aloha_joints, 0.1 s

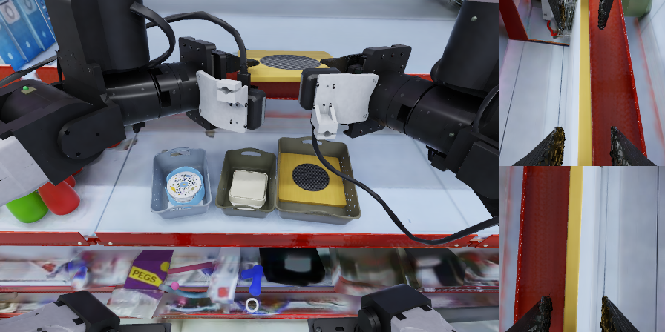R joints 14 42 56 -26 -14 -87, 262 -126 365, 87 45 -19, 22 0 98, 34. L joints -33 59 58 -9 20 83, 268 -16 361, 58 -80 -16, -23 2 -97, 33. Camera -82 -1 548, 68 -4 -73, -3 -100 2
[-0.581, 1.032, 1.011, -0.149, 0.350, 1.451, 0.35, 0.240, 0.725, 0.978, -0.455, -0.238, -1.522, 0.37]

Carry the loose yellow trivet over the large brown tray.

[-0.580, 1.032, 1.006, -0.136, 0.350, 1.445, 0.22, 0.241, 0.726, 0.978, -0.455, -0.235, -1.520, 0.23]
